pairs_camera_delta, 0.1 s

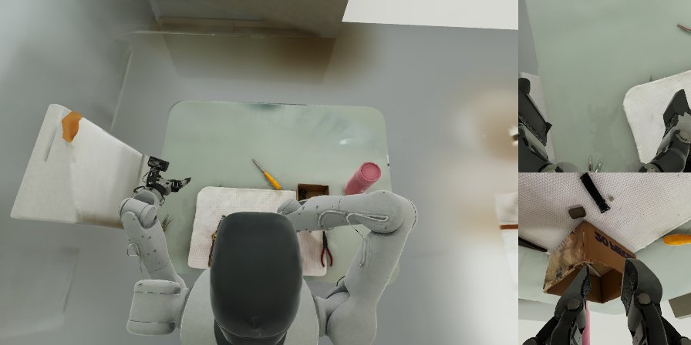R 132 181 1216, 7 19 98, -68 -71 19, 33. L -332 2 1191, 28 -53 80, 94 30 -13, 121. Camera 1336, 0 -35 -94

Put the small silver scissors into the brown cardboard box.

R: position x=-56 y=+40 z=-9 rotation rx=-2.9 ry=-0.3 rz=+2.8 grip=+1
